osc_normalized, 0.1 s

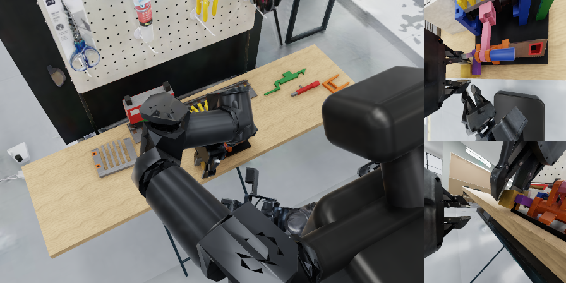R 356 158 62, 66 71 -26, 8 -41 -91, 22. L 429 110 130, 0 26 -97, -100 -1 0, 42. Camera -75 335 1080, 50 -26 -83, -45 -89 0

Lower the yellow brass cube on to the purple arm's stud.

[0.000, 0.000, 0.000, 0.000, 0.000, 0.000, 0.59, 0.003, -0.007, 0.037, 0.000, 0.000, 0.000, 0.18]
